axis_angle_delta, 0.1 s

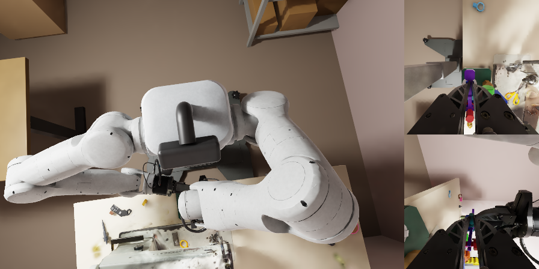R 176 -7 152, 25 97 -1, -2 1 100, 10. L 205 29 162, 4 9 -99, 100 1 4, 7. Camera 113 18 1047, -16 2 -99, 14 99 0

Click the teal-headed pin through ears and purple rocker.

right position: 0.9 -0.1 -0.1; rotation: -0.25 -0.63 -0.73 0.6; gripper: 0.0
left position: 0.0 0.0 0.0; rotation: 0.86 -0.49 -0.10 0.1; gripper: 0.0
